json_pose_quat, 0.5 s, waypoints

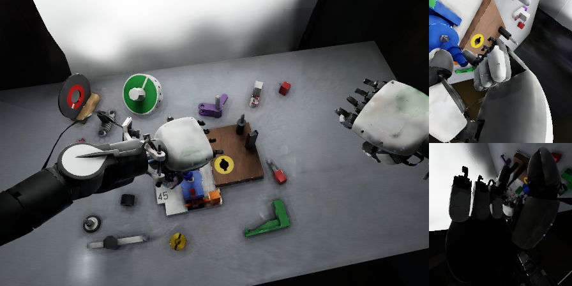R 412 -282 188, 10 30 -95, -80 -54 -26, 34, tips 43 104 69, 46 44 74, 27 74 4, 40 74 -9, 51 73 -27. L 423 45 91, -46 -21 -86, 42 -91 0, 17, tips 36 -94 68, 35 -50 69, 12 -75 5, 24 -77 -10, 38 -77 -26. Camera 224 18 640, 42 -7 -90, -16 -99 0
{"right": {"position": [0.412, -0.282, 0.188], "rotation": [0.160, -0.879, 0.449, 0.025], "gripper": 0.034, "thumb": [0.043, 0.104, 0.069], "index": [0.046, 0.044, 0.074], "middle": [0.027, 0.074, 0.004], "ring": [0.040, 0.074, -0.009], "little": [0.051, 0.073, -0.027]}, "left": {"position": [0.423, 0.045, 0.091], "rotation": [0.055, 0.942, 0.209, -0.255], "gripper": 0.017, "thumb": [0.036, -0.094, 0.068], "index": [0.035, -0.050, 0.069], "middle": [0.012, -0.075, 0.005], "ring": [0.024, -0.077, -0.010], "little": [0.038, -0.077, -0.026]}}

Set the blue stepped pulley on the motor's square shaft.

{"right": {"gripper": 0.040, "thumb": [0.043, 0.103, 0.069], "index": [0.046, 0.045, 0.074]}, "left": {"position": [0.422, 0.040, 0.085], "rotation": [0.056, 0.943, 0.209, -0.254], "gripper": 0.000}}
